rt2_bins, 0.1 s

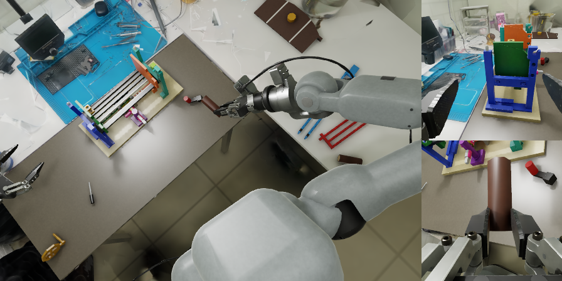R 369 -171 163, 47 56 -69, 31 -83 -46, 24. L 525 329 213, 40 -90 -17, -91 -41 1, 83. Camera 98 34 1074, 22 -14 -96, -55 -84 0

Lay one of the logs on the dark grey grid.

0 140 142 128 122 131 127 255 128 128 128 128 128 128 42
